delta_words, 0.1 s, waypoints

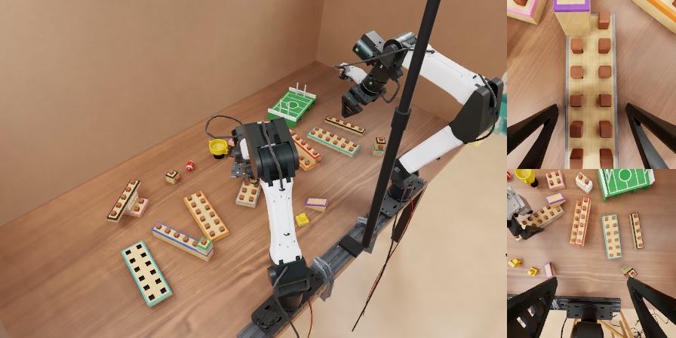R 308 657 931, -26 93 25, 71 1 70, 95. L 5 894 876, 12 87 48, 97 -1 -24, 91. Camera 912, 0 70 71, 100 0 0

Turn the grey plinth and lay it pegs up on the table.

R left 9 away 2 tipnear 2 cw 3 tipleft 1 L near 1 tipaway 0 close 40
